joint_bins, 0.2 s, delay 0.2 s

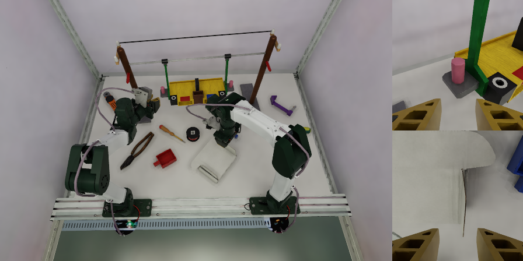R joints 39 102 88 -80 1 -13, 245 -113 127, -5 -6 -100, 78 -62 0, 30. L joints -6 87 42 31 24 6, 432 196 186, 84 -49 -23, -50 -86 1, 29. Camera -172 10 950, 50 0 -87, -1 -100 -1

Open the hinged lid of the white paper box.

144 126 134 125 128 145 83 128 128 128 128 128 128 82
